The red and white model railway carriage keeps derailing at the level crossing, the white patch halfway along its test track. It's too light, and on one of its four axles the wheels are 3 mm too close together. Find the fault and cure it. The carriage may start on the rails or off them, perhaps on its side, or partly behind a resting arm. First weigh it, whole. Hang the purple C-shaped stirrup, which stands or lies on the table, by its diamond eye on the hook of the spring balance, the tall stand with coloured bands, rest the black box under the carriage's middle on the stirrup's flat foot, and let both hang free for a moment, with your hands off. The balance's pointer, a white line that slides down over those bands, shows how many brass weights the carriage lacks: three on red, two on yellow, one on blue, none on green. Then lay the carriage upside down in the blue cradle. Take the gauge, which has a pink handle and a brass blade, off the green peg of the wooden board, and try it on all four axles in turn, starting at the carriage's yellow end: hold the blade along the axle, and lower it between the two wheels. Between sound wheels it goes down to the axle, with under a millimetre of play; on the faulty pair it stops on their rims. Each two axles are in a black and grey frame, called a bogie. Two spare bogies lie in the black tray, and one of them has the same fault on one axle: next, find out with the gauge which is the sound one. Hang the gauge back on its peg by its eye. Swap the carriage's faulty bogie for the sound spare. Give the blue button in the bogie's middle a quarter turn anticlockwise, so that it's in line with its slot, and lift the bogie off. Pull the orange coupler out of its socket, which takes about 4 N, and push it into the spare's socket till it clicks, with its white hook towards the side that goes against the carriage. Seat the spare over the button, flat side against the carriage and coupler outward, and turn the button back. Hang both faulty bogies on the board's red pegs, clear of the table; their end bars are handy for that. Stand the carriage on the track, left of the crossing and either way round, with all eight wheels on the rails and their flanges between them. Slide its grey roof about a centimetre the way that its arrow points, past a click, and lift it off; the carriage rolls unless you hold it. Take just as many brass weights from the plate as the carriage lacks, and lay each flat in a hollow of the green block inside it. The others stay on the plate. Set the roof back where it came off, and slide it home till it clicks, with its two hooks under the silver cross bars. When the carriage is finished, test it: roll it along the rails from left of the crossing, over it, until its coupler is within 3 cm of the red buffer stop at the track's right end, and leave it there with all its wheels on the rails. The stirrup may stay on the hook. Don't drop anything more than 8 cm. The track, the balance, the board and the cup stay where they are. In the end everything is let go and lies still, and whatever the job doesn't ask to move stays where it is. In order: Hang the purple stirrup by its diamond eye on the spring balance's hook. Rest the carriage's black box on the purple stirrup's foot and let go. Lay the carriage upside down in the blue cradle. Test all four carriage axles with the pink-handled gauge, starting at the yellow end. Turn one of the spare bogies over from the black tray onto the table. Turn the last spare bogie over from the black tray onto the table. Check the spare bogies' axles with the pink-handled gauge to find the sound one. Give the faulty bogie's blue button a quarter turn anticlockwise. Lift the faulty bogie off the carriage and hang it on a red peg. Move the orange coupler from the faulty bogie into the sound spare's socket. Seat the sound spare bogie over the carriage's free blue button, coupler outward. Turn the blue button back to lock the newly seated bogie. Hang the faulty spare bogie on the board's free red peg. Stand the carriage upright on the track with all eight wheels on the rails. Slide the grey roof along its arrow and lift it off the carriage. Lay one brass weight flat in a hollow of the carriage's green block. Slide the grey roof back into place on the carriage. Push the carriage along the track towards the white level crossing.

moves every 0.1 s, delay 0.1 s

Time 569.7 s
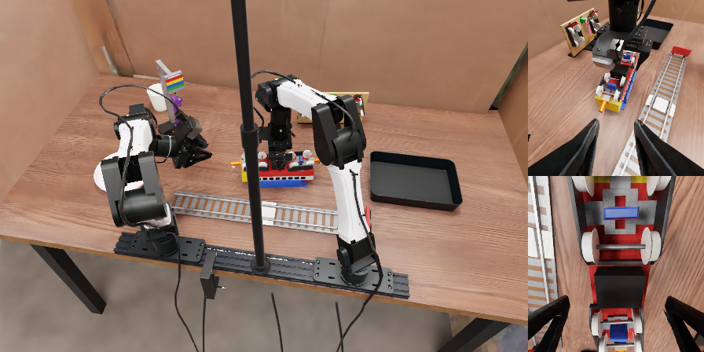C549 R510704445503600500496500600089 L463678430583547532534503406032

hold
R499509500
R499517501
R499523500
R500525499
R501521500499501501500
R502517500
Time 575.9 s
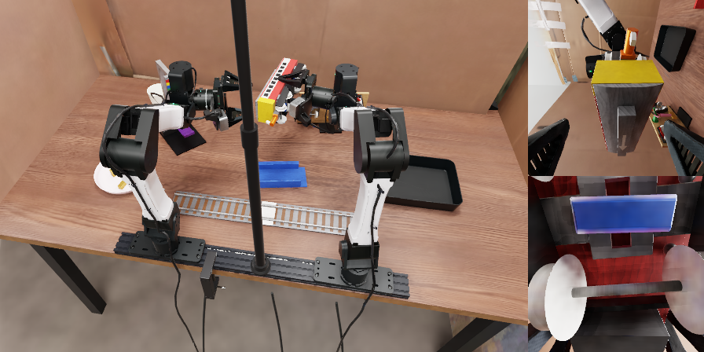C549 R508654466406503534498400502068 L493650451600501502499600502089

R500486496 L504495507
R500486496 L504496507
R501487496 L503497505
R501488496 L502499503
R500488497 L501499502
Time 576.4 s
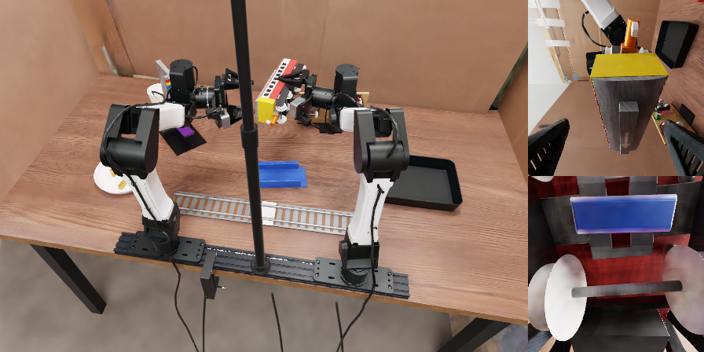C549 R508654466406502534499400503068 L494649453600501504499600504089

R501488497
R501489498
R500493499
R500498501
hold
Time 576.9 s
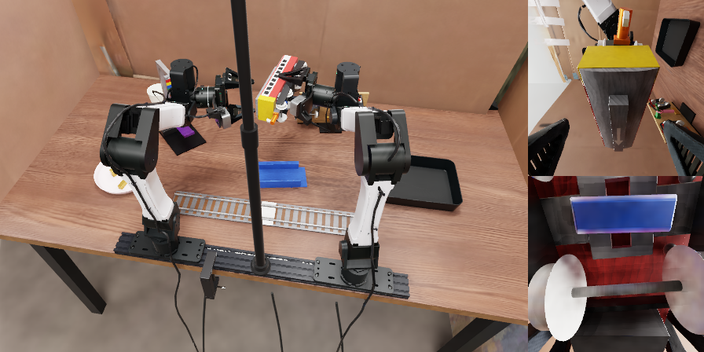C549 R508650465406501534499400500068 L494649453600501504499600504089

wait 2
L507501499498501499500
L513501499497501499500
L518502500496501500500
L518502501496500500500
L518500502
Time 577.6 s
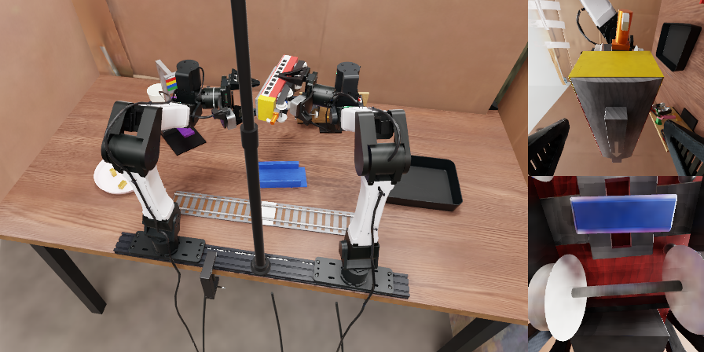C549 R508650465406501534499400500068 L500649452600500501499600502089

L515500503
L511499503
L509498504
L508498503
L509498503
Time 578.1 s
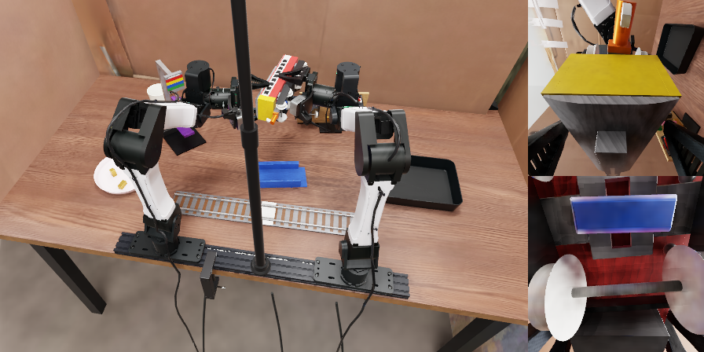C549 R508650465406501534499400500068 L505650452600501501499600501089

L508498502
L508498502
L506497502
L503497502
L500497502501499499500
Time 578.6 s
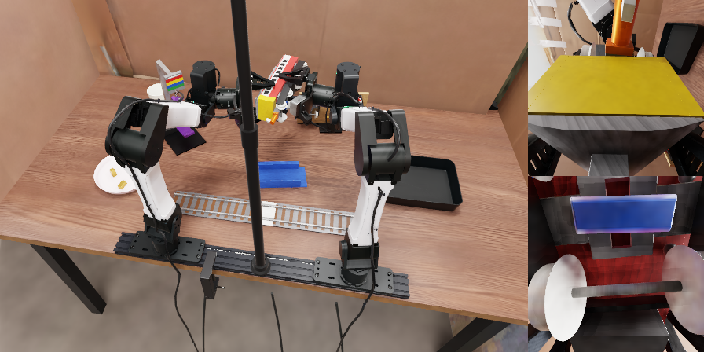C549 R508650465406501534499400500068 L508650453600501502499600501089

L500498502501499499460
L500498502500499499460
L499499501499499499460
L499500501499499499460
L499500501499499500460
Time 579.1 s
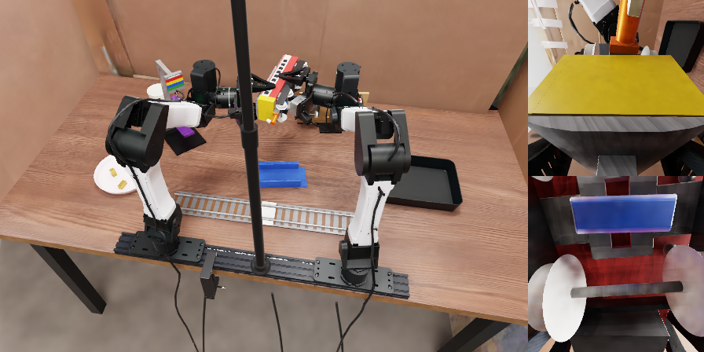C549 R508650465406501535499400499068 L508649453600500502500600503068

L499500500499499500460
hold
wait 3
R500500499499499500522
R500500500499499500522
R500500500499499500519
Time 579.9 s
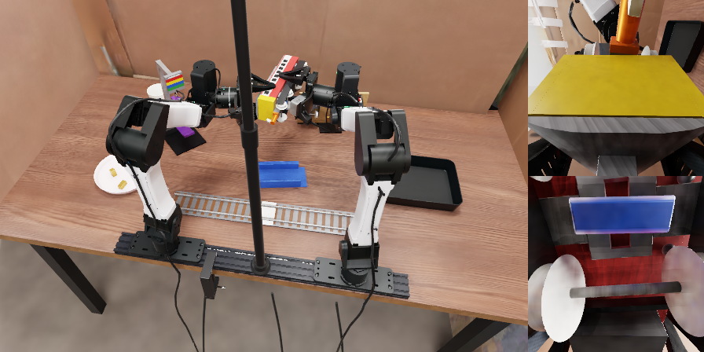C549 R508650465406500535499400499089 L508650453600500503500600499068

R500503499 L499496499503501499490
R500503499 L499496498504501499490
R499503499 L500497498504501499490
R509505493498499500500 L500497498504501500490
R518507486496498500500 L500497498504501500490
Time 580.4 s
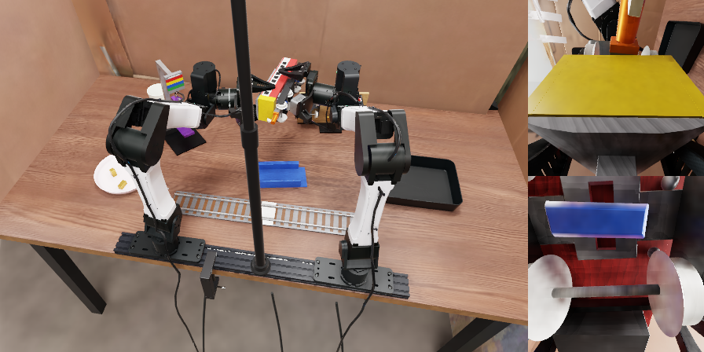C549 R508650465406500534499400499089 L508650453600500503500600498068

R529508482496499500500 L500496499504501500490
R535507479 L500496499
R531507479 L500496499
R525509481498498500500 L500495499
R514512488498498500500 L500495499
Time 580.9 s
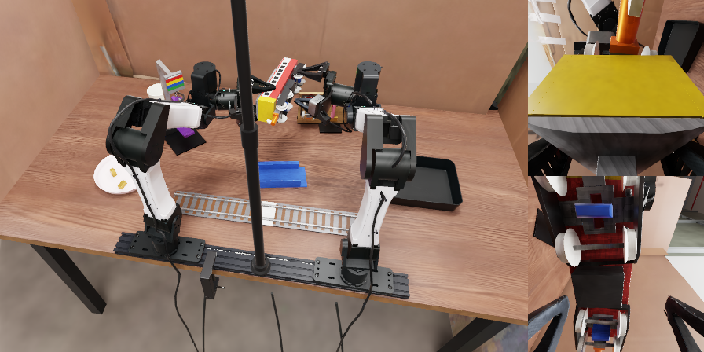C549 R521647462407500536500400499090 L508651453600501503499600500068

R506512494499499500500 L500495499
R501512496 L495493499496498499490
R500513497 L489491498489496500490
R500514497497500500500 L488491495482494500490
R500515497497500500500 L487493495477493501490
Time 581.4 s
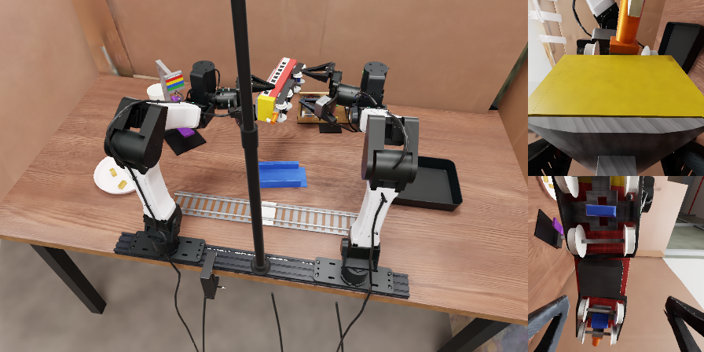C549 R523647461406499535499400497090 L507648452600501504499600494068

R500514497497500500500 L488499495473492501490
R500514498497500500500 L489503497470492502490
R500513498 L489505498469491502490
R500509499 L488505498470491501490
R500506500 L488504498471491500490
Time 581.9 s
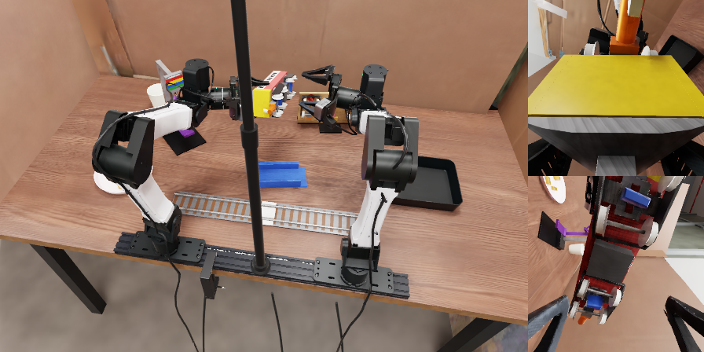C549 R523649460406500535499400499090 L503646449599506512499592462068

R501503500 L488505497470492500490
R500503500 L489508497470492501490
R500502500 L489509496470492501490
L489500498473492499490
L490491499475491498490
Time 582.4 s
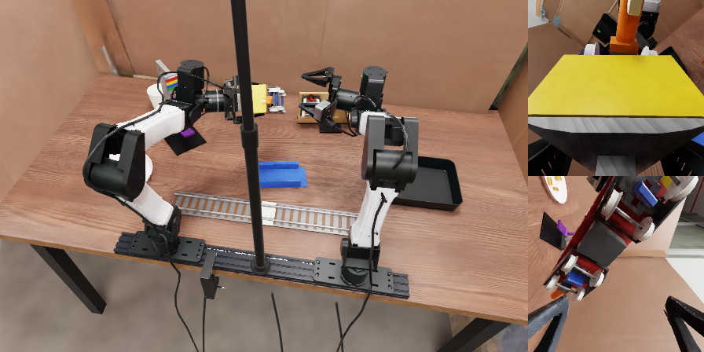C549 R523650460406500535499400499090 L500647447598512518503576435068

L490494498475491498490
L490496498474492498490
L490497498474492498490
L490499498473491498490
L491498497474491498490
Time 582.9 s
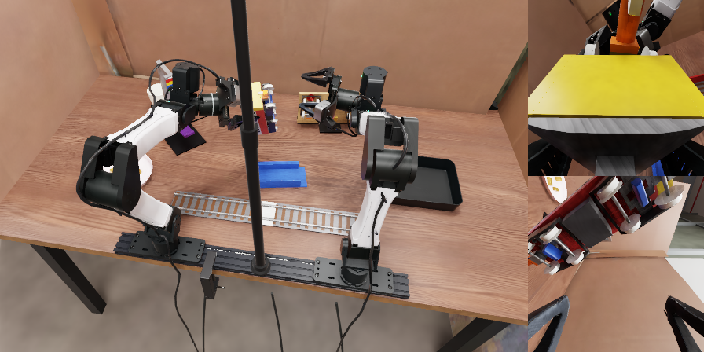C549 R523650460406500535499400499090 L495650444595521524512547412068

L490496497475491497490
L491496497475491497490
L491497497475491497490
L491498497474491497490
L491498497475490496490
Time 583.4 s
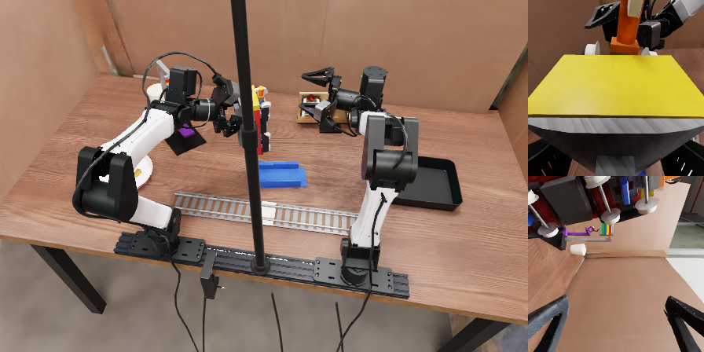C549 R523650460406500535499400499090 L491654442591531528524515404068

L492498497475490496490
L492499496474489496490
L493502496475490496490
L494501498478491496490
L495500498481492496490
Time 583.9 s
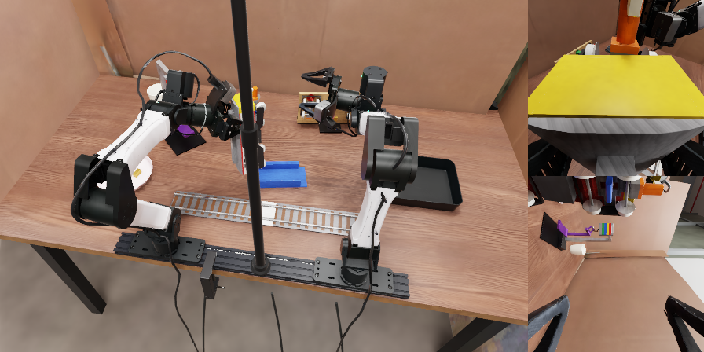C549 R523650460406500535499400499090 L487658439587540530538487408068

L498498499486495496490
L499496499489496496490
L498497498489496496490
L498499497487495496490
L498500497487495496490
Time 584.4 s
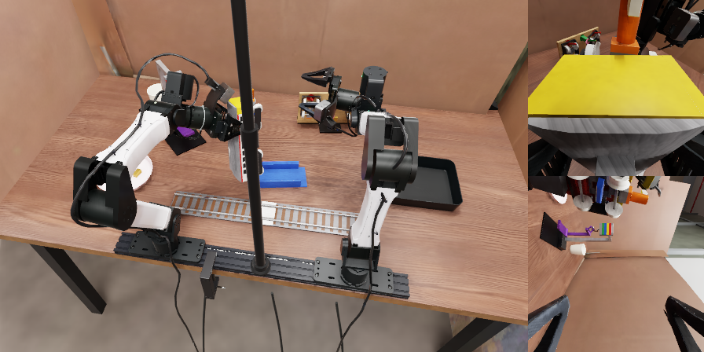C549 R523650460406500535499400499090 L486661439584544531545475414068

L498501497487495496490
L499500498489497496490
L501498499492499496490
L502497499494500496490
L502497499494500496490
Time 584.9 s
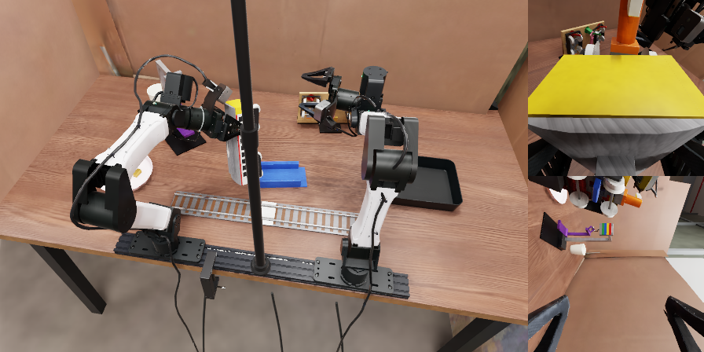C549 R523650460406500535499400499090 L485662438583546532549469418068

L502497499495501496490
L502497498496501497490
L503497498497502497490
L503497499498502498490
L502497500
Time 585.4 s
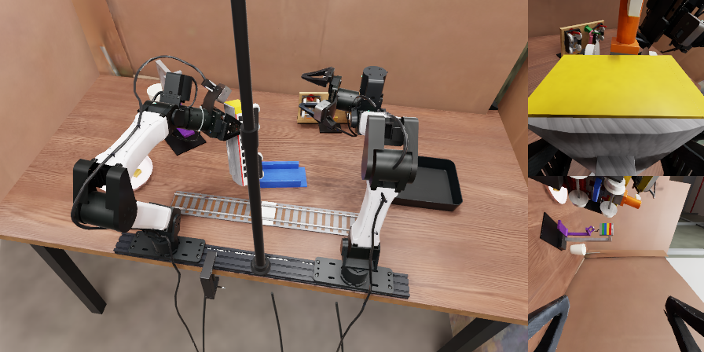C549 R523650460406500535499400499090 L485662438584545530548464420068

L501498500
hold
hold
hold
R500500501 L496505499493495501490
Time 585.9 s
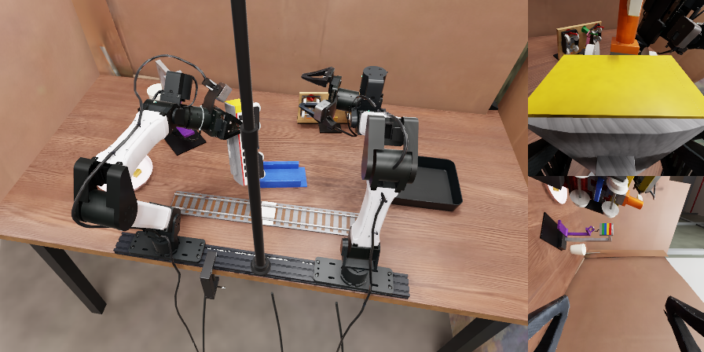C549 R523650460406500535499400499090 L485661438585544529547464419068

L493510498486491501490
L490513497480487501490
L488513497479484502490
L488513496478483502490
L488511496479483501490
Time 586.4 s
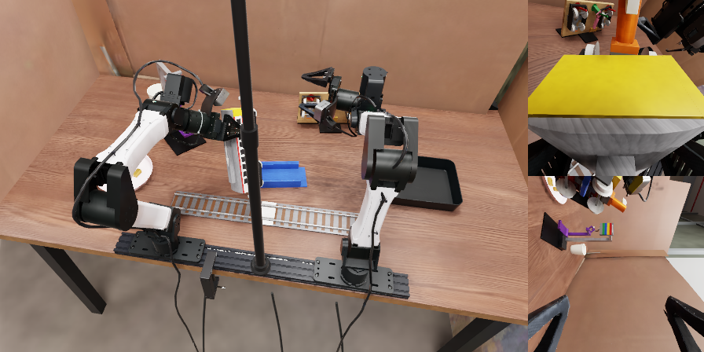C549 R523650460406500535499400500090 L482667435580553527557446438068

L487510496479482501490
L487510496479482501490
L488511495479482501490
L488511495479481501490
L488513494478481501490
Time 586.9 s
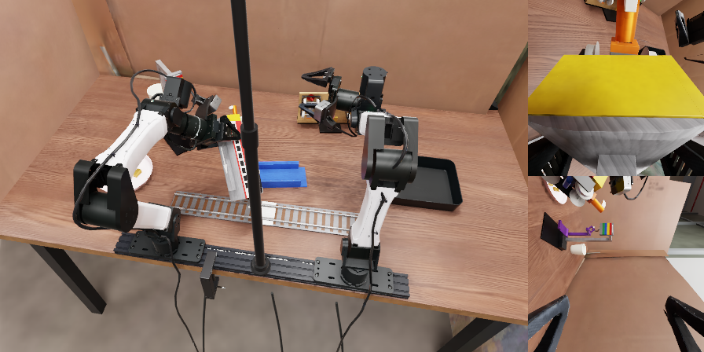C549 R523650460406500535499400500090 L478672432574562526567433469068

L488514495478481502490
R492505495494502498460 L487514495478481502490
R484511489489504497460 L487514495478481503490
R480506483491507494471 L487515494478480503490
R477502477492509491490 L488516494478480503490
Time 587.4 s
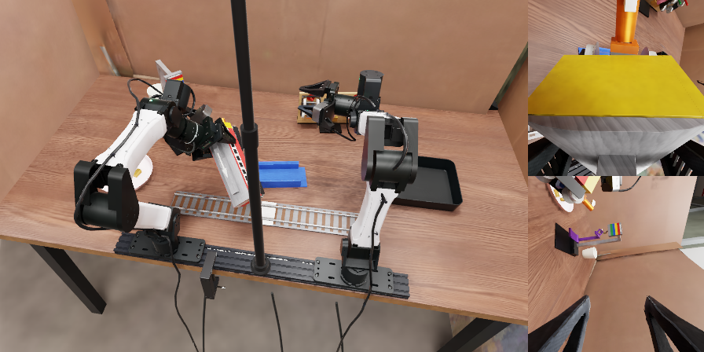C549 R520656457407508536499402520046 L474676429567570523572430504068

R480505478489510491495 L487517493478479503490
R482509481488511491500 L487518493477479504490
R483513482485512491500 L486523490477479505490
R482515480483513491500 L486527487476480506490
R482507482484513491500 L486527486477480506490
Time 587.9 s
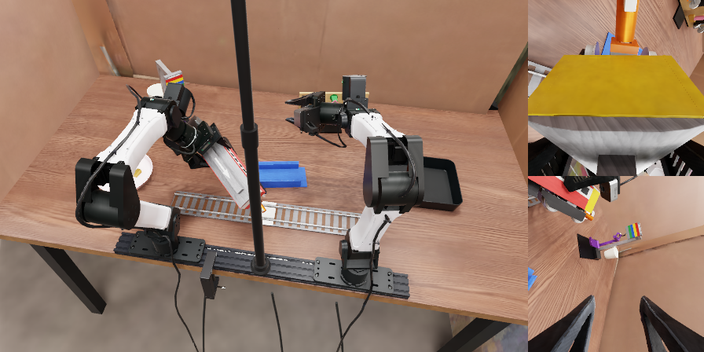C549 R511660447413528540491411544041 L470681426560578518569438538068

R483500485485514492500 L485529485475479506490
R484501486485514493500 L485529485475478507490
R484500487485514493500 L484529484475478507490
R484499486484514494500 L484529483475477508490
R484498486484515494500 L484529482475477508490
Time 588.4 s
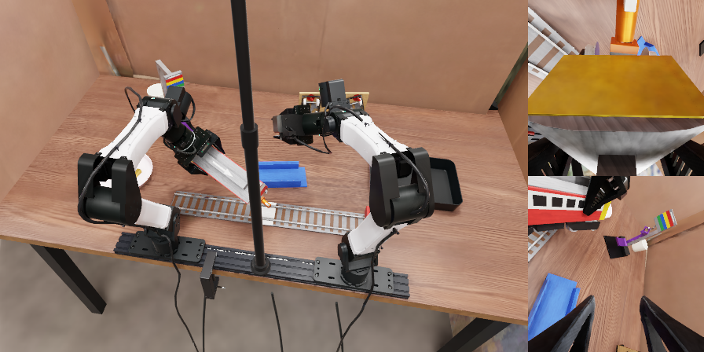C549 R503667437423551539488429570041 L466685423552584512558454567068

R484501487483515494500 L483529481475477509490
R484503488483515494500 L483529480475477510490
R483504488483515494500 L483529480476477510490
R482506486481515494500 L483529480476477511490
R481506486481515494500 L482532479476477511490
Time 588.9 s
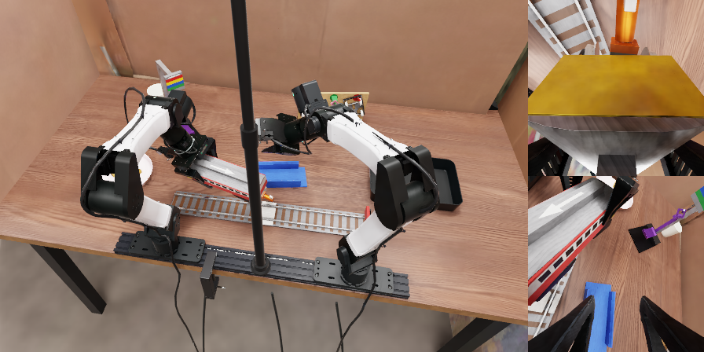C549 R496673427435570530492454589041 L462690420544590505539476589068

R481505486481515495500 L481534478476477512490
R480504486482515496500 L483539479479480511490
R480504486483514496500 L486540481483484510490
R485500491488511498500 L488534483488490508490
R487498493490510499500 L490529485491494506490
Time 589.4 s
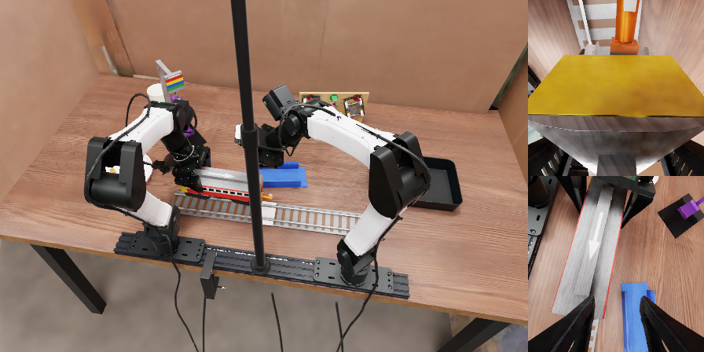C549 R489679419446582518501479598041 L459698417537593498520494598068

R489497493492509499500 L492527485493497505490
R487497492492507499500 L493526485493498504490
R489496493493506499500 L493525483492499504490
R491494497496504500500 L493521483493500504490
R491494497498503501500 L494516486494500503490
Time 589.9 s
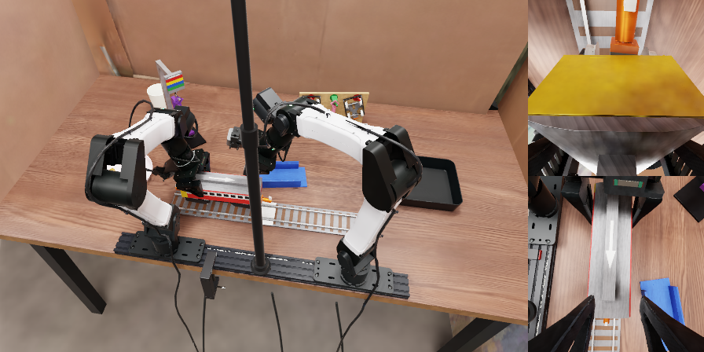C549 R486681415451587510511495599041 L458703418536593498516496599068

R491494497498502501500 L495512489496500503490
R491495495497502500500 L496510492497500502490
R491495495497502500500 L497509493498501502490
R491494496498502501500 L497508493
R492493498 L497508492498501502490
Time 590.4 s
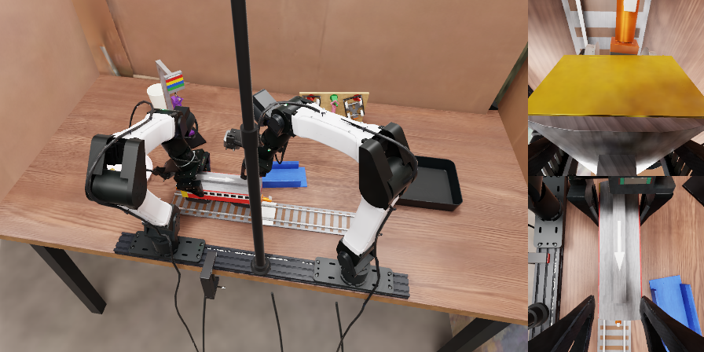C549 R485682413453588506515501599041 L458704418536593499516495599068

R494492500 L497508492497501502490
R494492500 L497508491497501502490
R494492501 L497508491497501502490
R494492501502498502500 L497508491497501502490
R496493501 L497508491497501502490
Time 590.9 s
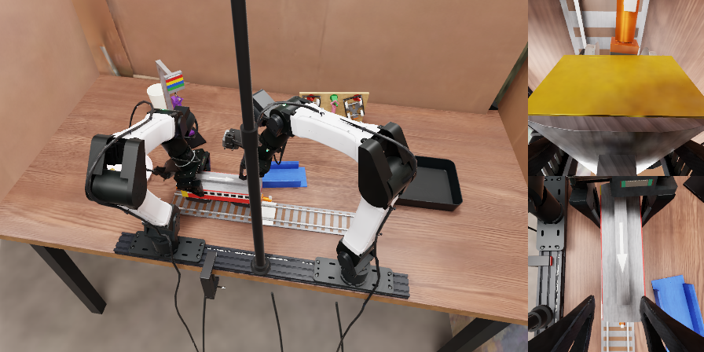C549 R484682413453588506516501599041 L458704419536593499516494599068

R498496500 L497508491497501502490
R499498499 L497508491497501502490
L497506493
L498503496
L499502498
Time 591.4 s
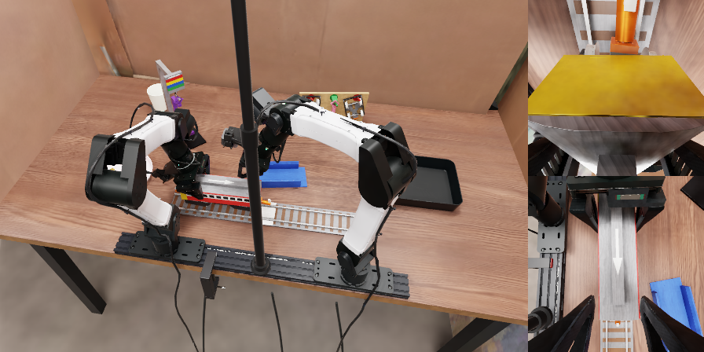C549 R484681413452588507515501599041 L458705417535594497516497599068

L499501498
hold
hold
hold
hold
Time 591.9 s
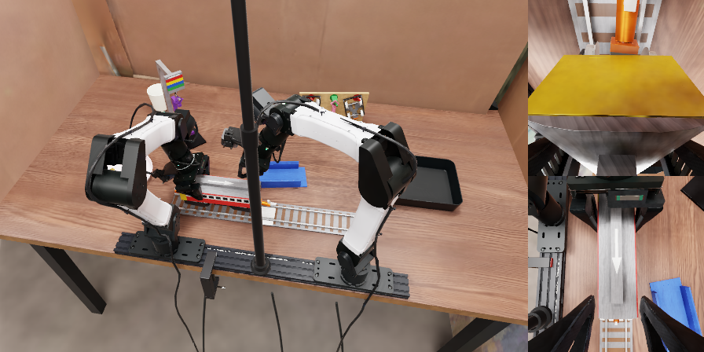C549 R484681413452588507515500599041 L457705417535594497517497599068

L500503499
L500506499
L499508498
L500508500
L500505500500500500490
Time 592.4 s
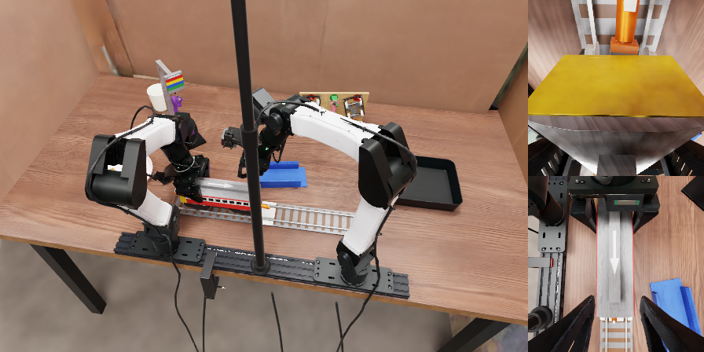C549 R484680413452587507514500599041 L457708416535594496517498599068

L500502501
L500501502
hold
hold
hold
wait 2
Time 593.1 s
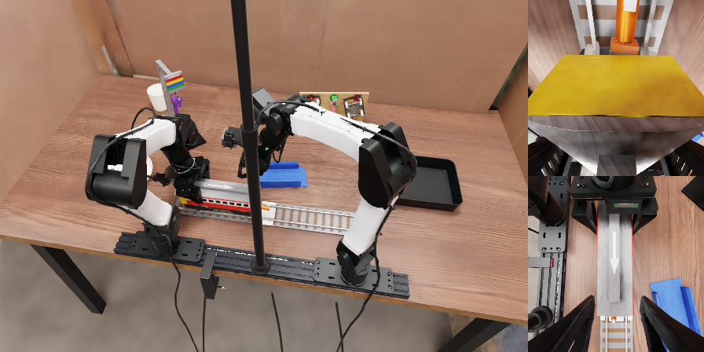C549 R483680413452587507514501599041 L457708416535594496517498599068

hold
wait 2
L500502500
L500504500
L500506500
L500506499
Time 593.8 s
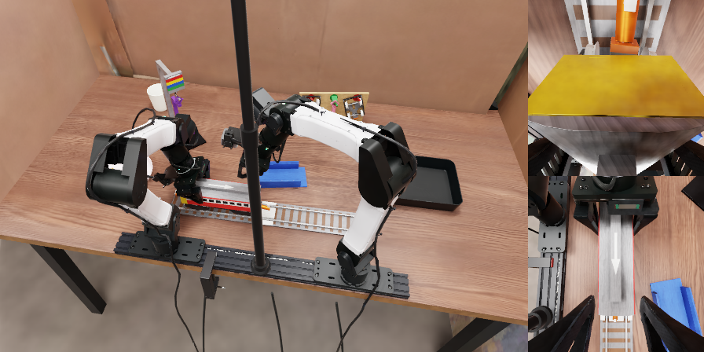C549 R483680413452587507514501599041 L457709416535594497517497598068

L500506498
L500505498
L500504498
L500502499
L499502499
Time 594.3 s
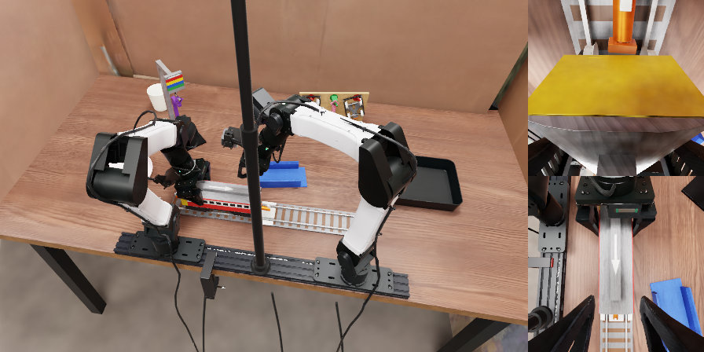C549 R483680413452587507514501599041 L457711416535594496517497599068

hold
hold
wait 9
L499501499499500501522
L499501499499500501522
L499501499499500501519
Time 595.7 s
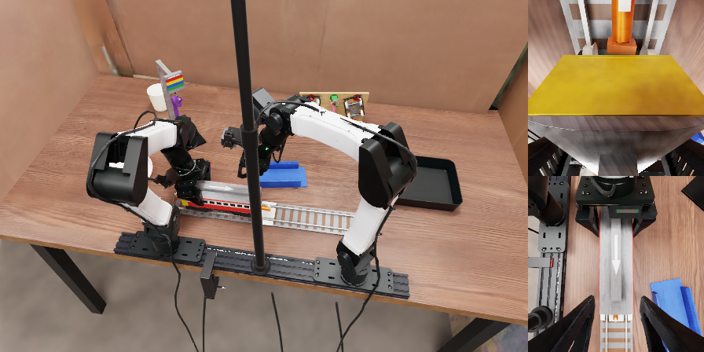C549 R483680413452587506514501599041 L458711416535593496517498598079

hold
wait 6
R497514499499500498500
R494527498499500497500
R489536498498500497500
R491547496496501494500
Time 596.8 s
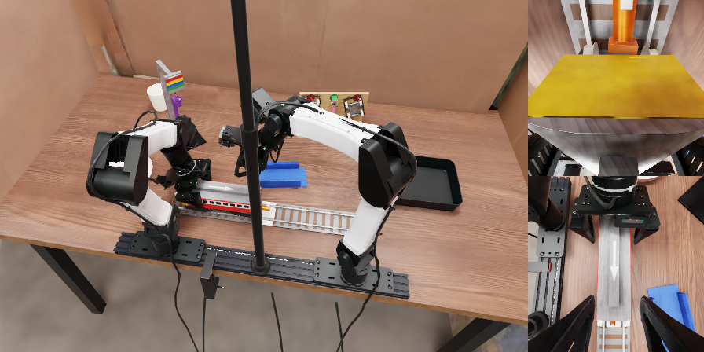C549 R480681413449585508512498599041 L458711416535593496517498599089

R491551497495502493500
R492548497496502494500
R498539497496502494500
R500536496496502494500
R499534498497502494500
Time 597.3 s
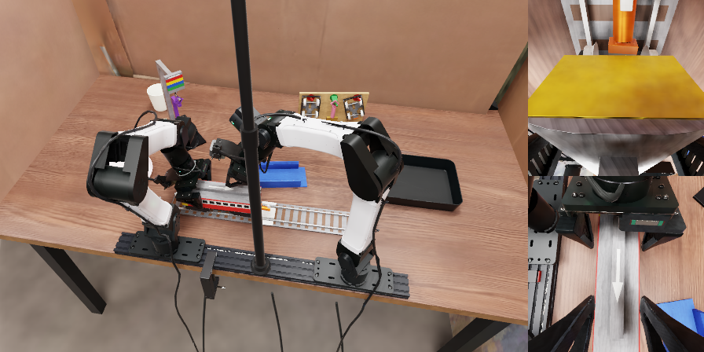C549 R474691414449586507512499599041 L457711416535593496517498599089

R499535497497502494500
R502533496496502494500
R503530497497503494500
R502527498498503495500
R501527498498502495500
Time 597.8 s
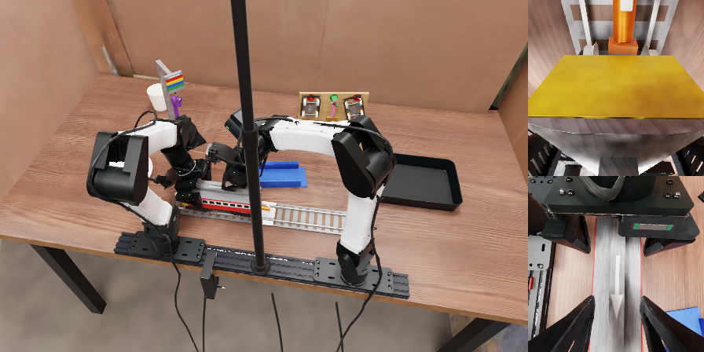C549 R471695414449586507512499599041 L457711416535593496517498599089

R503526497497502495500
R503525498497502495500
R501523499498502496500
R502523498498502496500
R504521497497502495500
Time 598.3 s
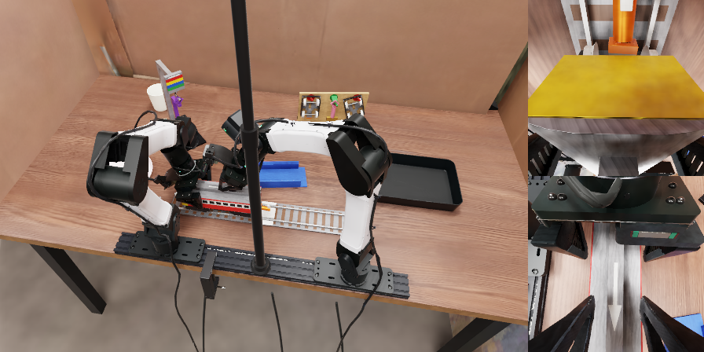C549 R468697415448585508512498599041 L457711416535593496517498599089

R506521497497502495500
R506520497497502495500
R506520497497502495500
R506520497497502495500
R506517497498501495500
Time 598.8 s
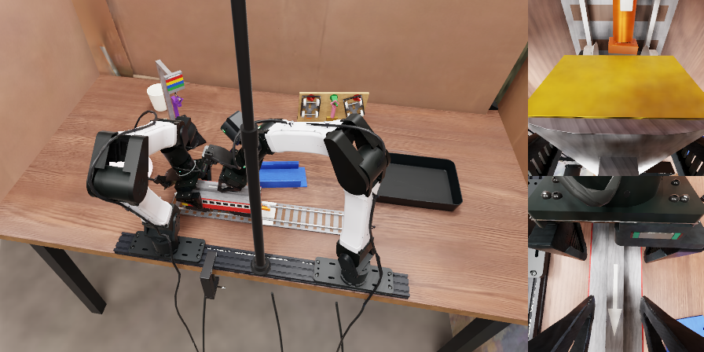C549 R469698415449586507512499599041 L457711416535593496517498599089

R505511497499501497500
R503505499
R501502500
hold
hold
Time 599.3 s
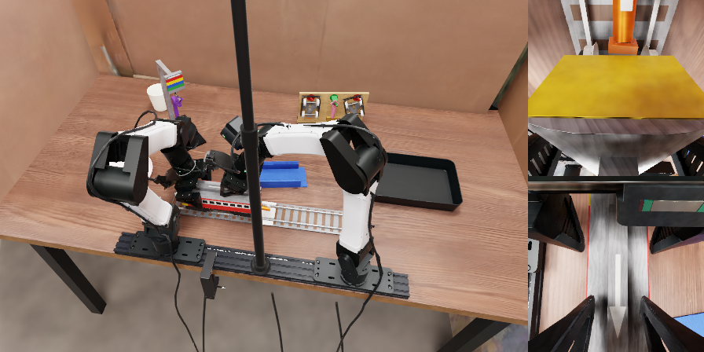C549 R470702414452588506514500599041 L457711416535593496517498599089

R500500500500500500495 L500500501500500500495
R500500500500500500495 L500500501500500500495
R500500500500500500494 L500499500500500500494
R500499500500500500494 L500499500501500500494
R500499500500500500494 L501499501501500500494
R500500500500500500494 L500499501501500500494
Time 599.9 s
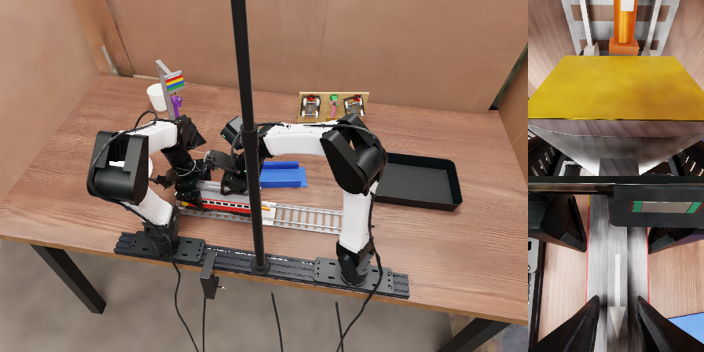C549 R470702414452588506514500599031 L457711416535594495517499599080

R500500500500500500494 L500499501500500500494
R500499500500500500494 L500499501501500500494
R500499500500500500494 L500499501501500500494
R500500500500500500494 L500499501501500500494
R500500500500500500494 L500499501500500500494
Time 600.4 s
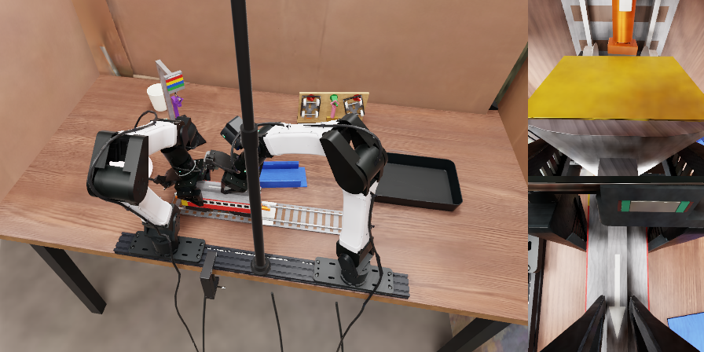C549 R470702414452588506514500599019 L457711416535594496517498599069

R500499500500500500494 L500499500500500500494
R500499500500500500494 L500499501500500500495
R500499500500500500495 L501499501500500500495
R500500500500500500495 L501499501500500500507
R508498501500501499507 L498500502501500501500
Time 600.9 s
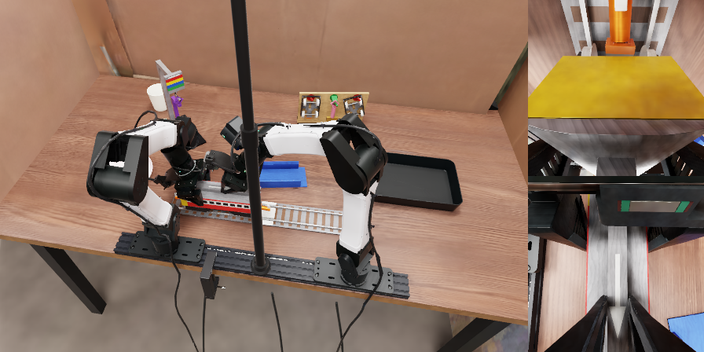C549 R470702414452588506513500599018 L457711416535594496517498599068

R516497502500502498500 L495501502501499503500
R522502500499502496500 L494501502501499504500
R525506497499501495500 L493502502501499504500
R526508496498501494500 L491502502501499505500
R525510496498501494500 L490503502501499506500
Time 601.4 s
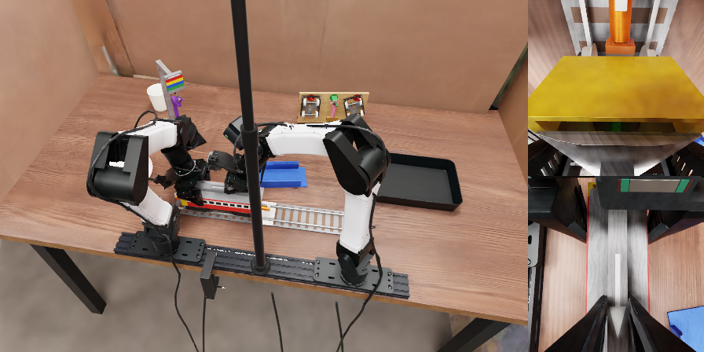C549 R474702414454589506514501599018 L457711416535594496517498599068

R519513495497501494500 L492502502501499505500
R514517493496501494500 L493502502501499504500
R503508496498500498500 L496501501501500503500
R497502499499499501500 L499501500500500501500
R494497501500499503500 L500500500
R491494502501499504500 L502500500500500500500
R488491503501499505500 L502499500500500499500
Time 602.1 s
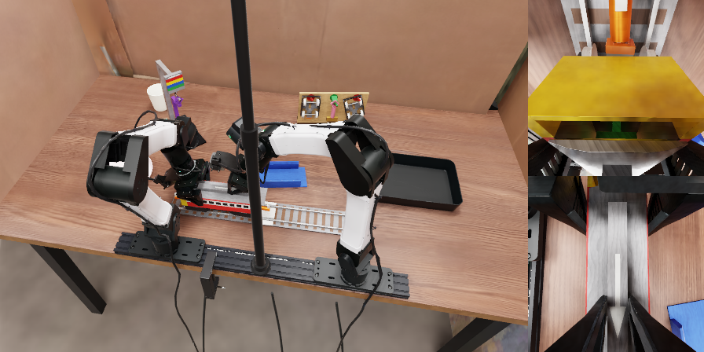C549 R475702414454589506514501599018 L457711416534594496517498599068

R486489504502498506500 L503499499
R488489503501498506500 L503499499
R490492502501499504500 L502499500
R494495501
R496497501500500502500
